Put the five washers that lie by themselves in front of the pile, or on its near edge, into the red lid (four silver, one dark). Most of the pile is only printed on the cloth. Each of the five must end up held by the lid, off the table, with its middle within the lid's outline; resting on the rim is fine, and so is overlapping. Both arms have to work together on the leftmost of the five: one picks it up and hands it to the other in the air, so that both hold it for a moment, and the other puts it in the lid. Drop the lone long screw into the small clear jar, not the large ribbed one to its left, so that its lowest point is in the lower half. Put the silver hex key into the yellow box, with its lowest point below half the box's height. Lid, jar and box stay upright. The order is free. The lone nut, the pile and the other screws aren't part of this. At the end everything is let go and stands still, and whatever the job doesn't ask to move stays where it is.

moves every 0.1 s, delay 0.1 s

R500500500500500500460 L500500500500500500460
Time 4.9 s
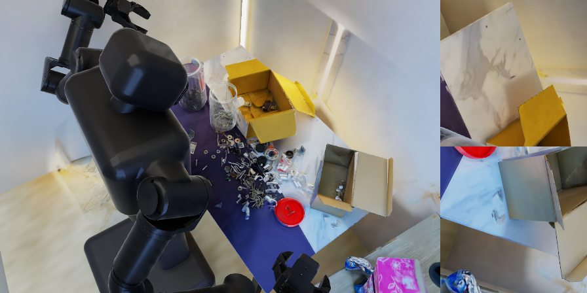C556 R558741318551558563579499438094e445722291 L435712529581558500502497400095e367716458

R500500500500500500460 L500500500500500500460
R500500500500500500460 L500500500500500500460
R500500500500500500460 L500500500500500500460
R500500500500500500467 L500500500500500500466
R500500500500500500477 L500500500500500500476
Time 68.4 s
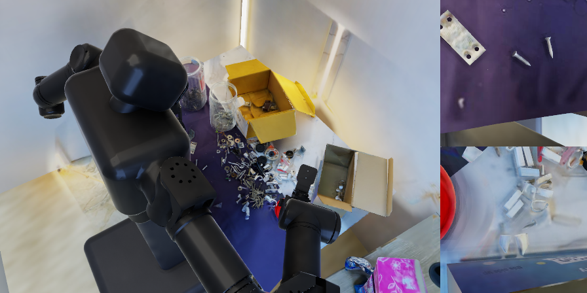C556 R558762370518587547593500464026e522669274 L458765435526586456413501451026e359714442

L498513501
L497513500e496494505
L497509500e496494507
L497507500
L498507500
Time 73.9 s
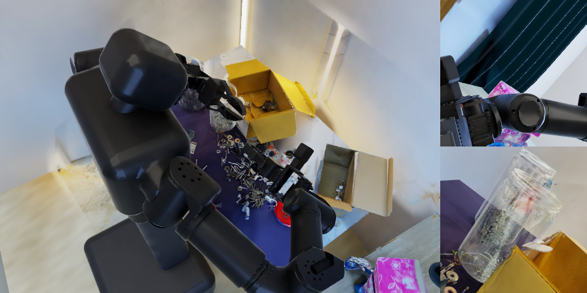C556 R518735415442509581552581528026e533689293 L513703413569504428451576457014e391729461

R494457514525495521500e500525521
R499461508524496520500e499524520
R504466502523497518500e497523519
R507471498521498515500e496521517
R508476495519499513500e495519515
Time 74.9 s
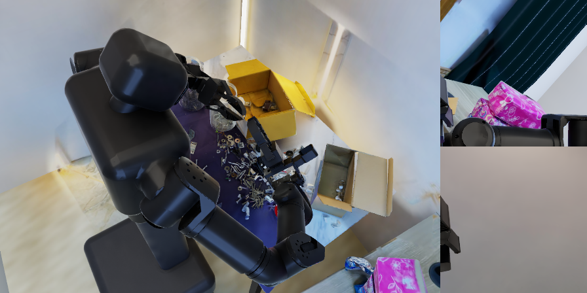C556 R521706414450431552511555583026e531706308 L513703413569504428451576457014e391729461

Re499502501
hold
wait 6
R498499501
R497498502
R495497502
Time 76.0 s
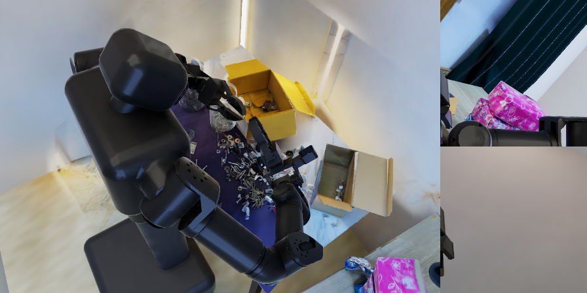C556 R521706414451430551511553584026e531707309 L513703413569504428451576457014e391729461

R496498501
R496498501
R497498501
R497498501
R497498501
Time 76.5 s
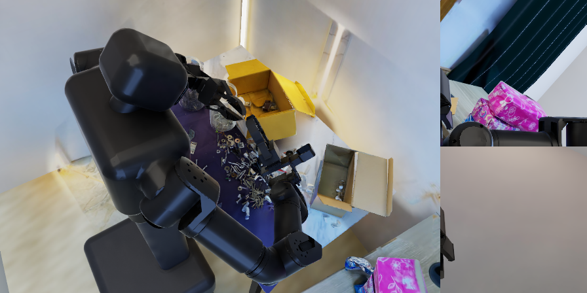C556 R519705415451429551511553584026e530708309 L513703413569504428451576457014e391729461

R496498502
R496498502
R497499501
R497498500
R496498501
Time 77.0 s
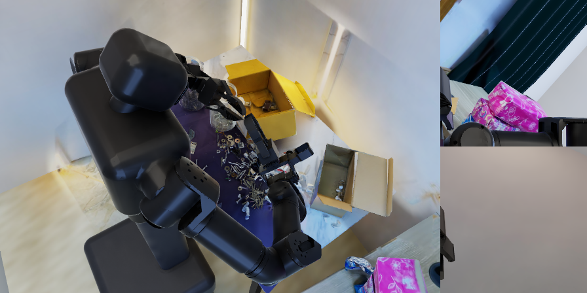C556 R518704415451429551511553584026e530708309 L513703413569504428451576457014e391729461

R496498501
R498499501500500500482
R499500500500500500482
R500500500500500500486
R500500500500500500495
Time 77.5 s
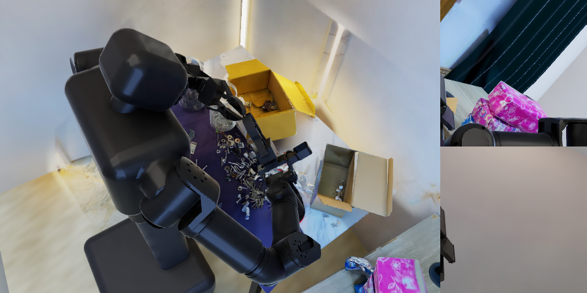C556 R517704416451429551510553584014e530708309 L513703413569504428451576457014e391729461

R499500500500500500495
R499500500500500500495
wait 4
L500500501500500500514
L500500501500500500513
L500500500500500500511
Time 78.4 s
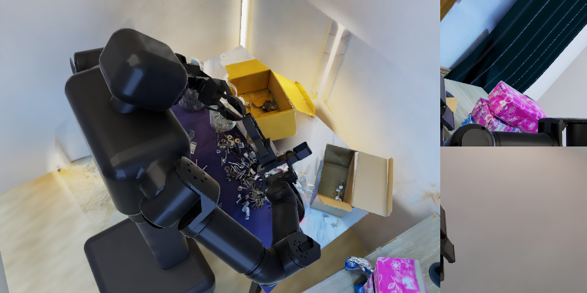C556 R517704416451429551510553584014e530708309 L513703413569504428451576457022e391729461

hold
hold
hold
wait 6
L495498503e495498501
L484493507e485494501
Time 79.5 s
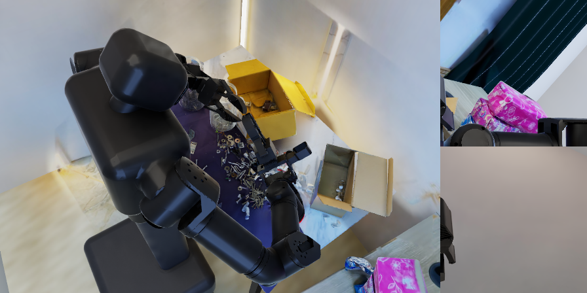C556 R517704416451429551511553584014e530708309 L513703414569504428451576457026e390729461

L481493507e482492501
L489497504e490495500
L497500501
hold
hold
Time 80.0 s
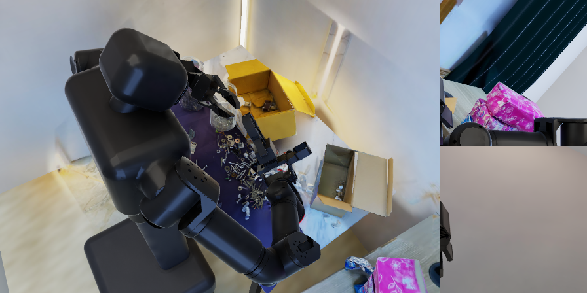C556 R517704416451429551511553584014e530707307 L508701416569504428451576457026e386727461

hold
R500502500499500499490e500499498
R499509498496502495490e499497492
R498519496491503489490e498494484
R498529492488505485490e497491477
R500537489485507481490e495487472
R503547484482508477490e493483467
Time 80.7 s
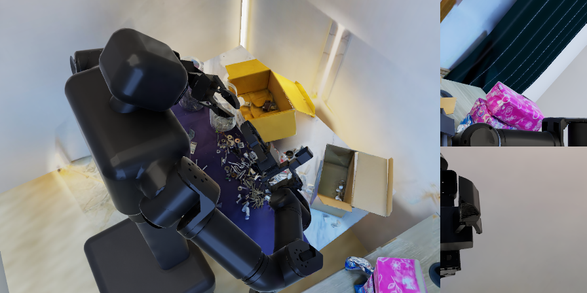C556 R516716413442452565529563572014e529703300 L508701416569504428451576457026e386727461

R509553478479509473490e492479465
R515558473478509470490e491476464
R523559466478509468490e490472465
R532558459477509467490e489469467
R539553453478509466490e489467470
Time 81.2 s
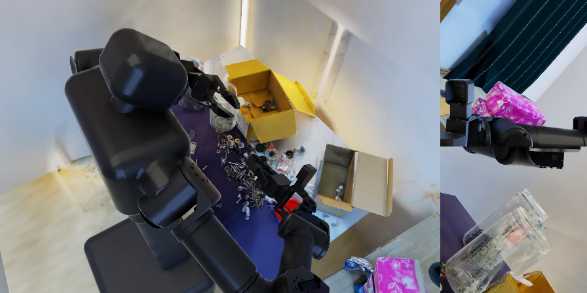C556 R528749395448523582578553534014e524689282 L508701416569504428451576457026e386727461

R544544451479507466490e489466474
R545534450481505468490e490466478
R546523453484504470490e491468482
R542515457486503473490e491471486
R535507465489501478490e493476490
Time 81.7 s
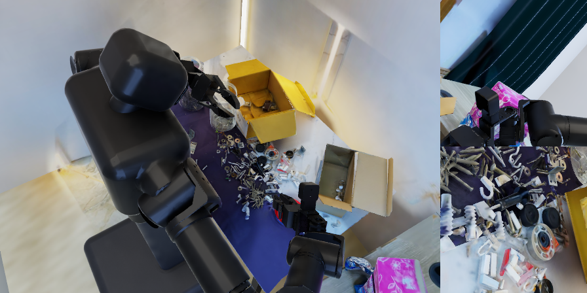C556 R549763373478566572598514516014e520676273 L508701416569504428451576457026e386727461

R525502475492500484490e495482493
R515500486496500490490e497489496
R505499495498500496490e498496498
hold
hold
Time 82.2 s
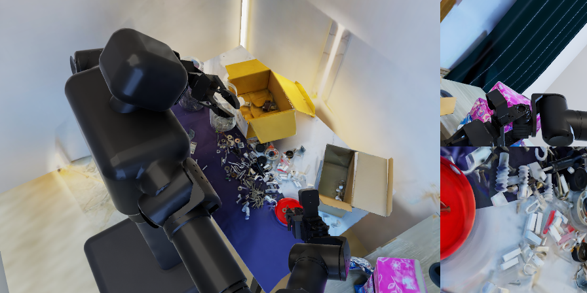C556 R556764366489574566599501515014e518670270 L508701416569504428451576457026e386727461

hold
hold
R501503501
R501507500
R500507500
R498508499
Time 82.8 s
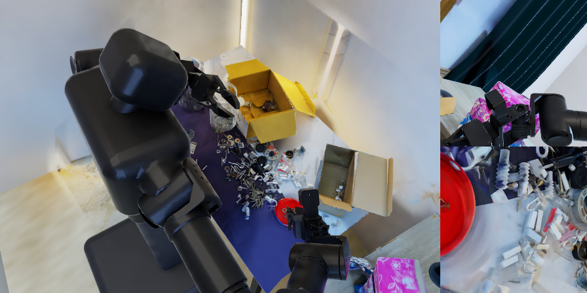C556 R557765366490574566599500515014e518671270 L508701416569504428451576457026e386727461

R498509500
R498509499
R498505499500500501514
R498503499500500501513
R498502500500500500511
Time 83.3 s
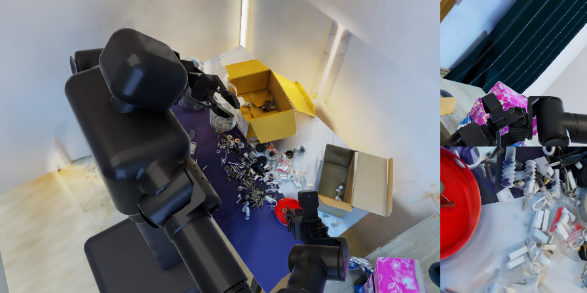C556 R557767366490574566599500515023e518672271 L508701416569504428451576457026e386727461

R497502500500500500505
R497502500
R497502499
R498501499
hold
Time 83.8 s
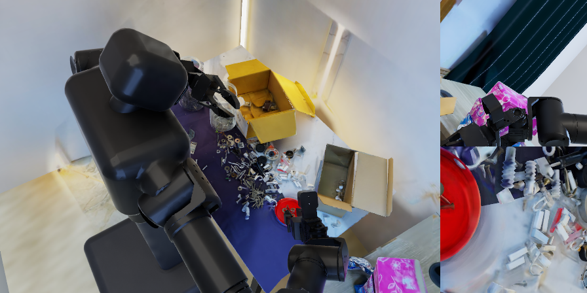C556 R556768366490574566599500515026e518672271 L508701416569504428451576457026e386727461

R500494500
R500488500
R501489500
R502488501
R502486501
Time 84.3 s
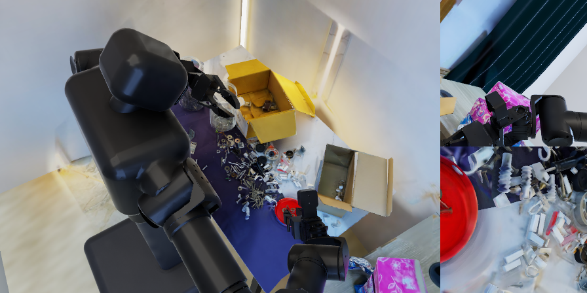C556 R555765365489574566599501515026e518670270 L508701416569504428451576457026e386727461

R503488502
R502493502
R501497501
R502498501
R502498501
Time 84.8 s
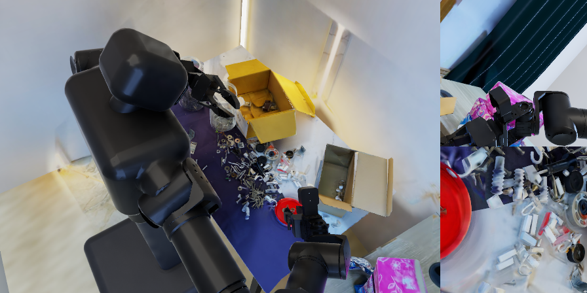C556 R555762366490574566599500515026e517668270 L508701416569504428451576457026e386727461

R502498501
R502498501
hold
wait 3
L501500498500501501500e502499503
L503498491500502502500e507498510
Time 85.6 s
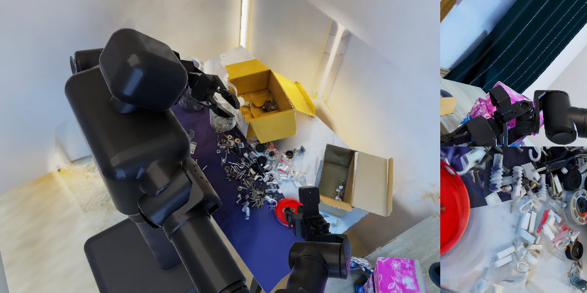C556 R556761366490574566599500515026e517668270 L508701415569504428450575457026e388726463

L506497483501504503500e514495520
L508498476503505505500e520491529
L508503473505505508500e525486535
L504510473507505510500e526480539
L501521478509504513500e525474540
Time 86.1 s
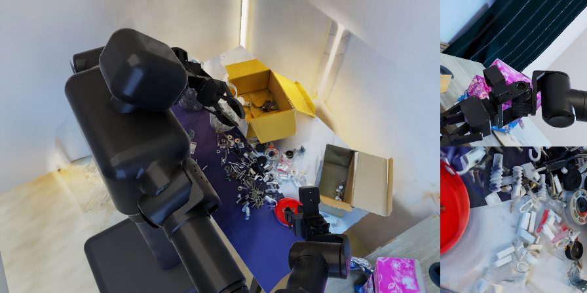C556 R556761366490574566599500515026e517668270 L512705404562521424436569467026e397719477

L499531487512501514500e523469539
L497538499514497515500e519465536
L493541511515495515500e513463532
L491541522516493514500e508463526
L491538529515492512500e504466521
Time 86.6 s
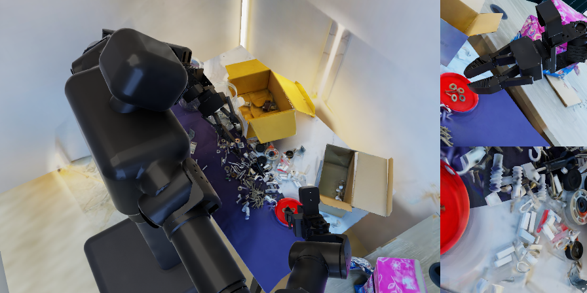C556 R556761366490574566599500515026e517668270 L510723407558552437422557476026e404705492

L490531530513492510500e501471516
L492523527510493507500e499478510
L495512517506496504500e498487506
L498504507502498501500e499495502
hold
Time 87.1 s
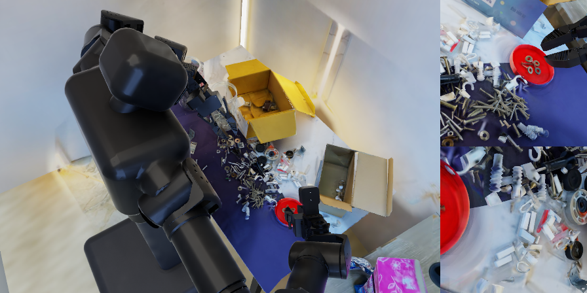C556 R556761366490574566599500515026e517668270 L507733418557566451418552476026e404695498

hold
hold
hold
L501502499500500501500e504501500
L504506496498499504500e511504500
L508511492496498507500e522506500
